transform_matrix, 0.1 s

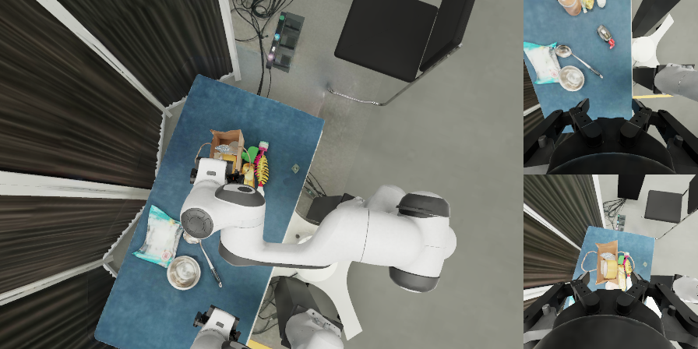R 511 -193 444, 14 -38 -91, -96 -28 -3, 85. L 332 245 309, -1 1 -100, -100 3 1, 85. Camera 362 -160 1422, 3 -7 -100, -91 -40 0
right matrix: 0.243 -0.960 0.140 0.511 -0.880 -0.279 -0.385 -0.193 0.408 -0.030 -0.912 0.444; gripper: 0.085
left matrix: -0.026 -1.000 -0.012 0.332 -1.000 0.026 0.006 0.245 -0.006 0.012 -1.000 0.309; gripper: 0.085

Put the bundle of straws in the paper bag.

right matrix: 0.275 -0.955 0.108 0.509 -0.887 -0.296 -0.355 -0.186 0.371 0.002 -0.929 0.441
